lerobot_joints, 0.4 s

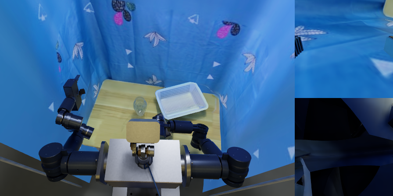R joints 146 -105 9 86 45 -120 -21, 321 -145 59, 17 -26 -95, -93 -37 -6, 51. L joints 31 91 -63 -134 7 127 68, 465 405 406, 93 3 -37, -37 1 -93, 92. Camera -171 -23 1284, 53 2 -85, 3 -100 -1
{"right_j1.pos": 146.1, "right_j2.pos": -104.7, "right_j3.pos": 9.2, "right_j4.pos": 86.5, "right_j5.pos": 45.4, "right_j6.pos": -119.8, "right_j7.pos": -21.0, "right_grip.pos": 56, "left_j1.pos": 30.6, "left_j2.pos": 90.5, "left_j3.pos": -63.0, "left_j4.pos": -133.6, "left_j5.pos": 7.1, "left_j6.pos": 126.6, "left_j7.pos": 68.3, "left_grip.pos": 100}

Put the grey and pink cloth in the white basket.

{"right_j1.pos": 147.7, "right_j2.pos": -105.8, "right_j3.pos": 12.0, "right_j4.pos": 89.0, "right_j5.pos": 46.0, "right_j6.pos": -121.7, "right_j7.pos": -19.5, "right_grip.pos": 12, "left_j1.pos": 31.1, "left_j2.pos": 90.1, "left_j3.pos": -63.6, "left_j4.pos": -133.7, "left_j5.pos": 6.8, "left_j6.pos": 125.9, "left_j7.pos": 68.6, "left_grip.pos": 99}
